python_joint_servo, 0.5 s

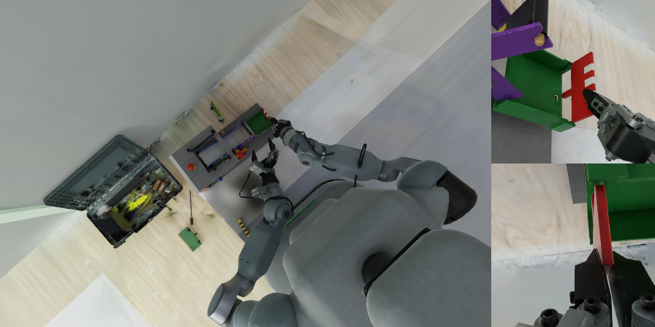R joints -78 66 2 96 -145 14 -34, 422 -203 108, 76 -7 -64, 9 100 0, 5. L joints 60 -58 41 -103 -68 -26 -29, 356 -78 215, 78 -48 -39, -9 -72 69, 101. Camera 294 68 1283, 4 -4 -100, -68 -74 0
right.servo_j([-1.361, 1.152, 0.030, 1.672, -2.528, 0.239, -0.599])
right.gripper.move(0.005)
left.servo_j([1.044, -1.020, 0.721, -1.793, -1.180, -0.452, -0.500])
left.gripper.move(0.101)

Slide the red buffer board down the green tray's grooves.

right.servo_j([-1.353, 1.162, 0.022, 1.654, -2.533, 0.231, -0.596])
right.gripper.move(0.000)
